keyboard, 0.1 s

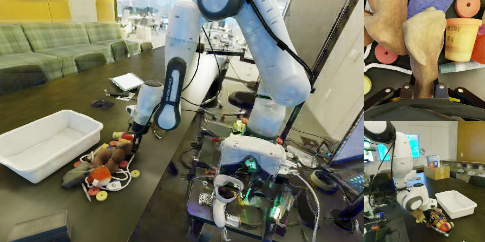R -148 578 646, -21 98 -1, -6 0 100, 26. Camera 622, 7 52 85, 99 -14 0

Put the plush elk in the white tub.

> d1 r27 s1 x25
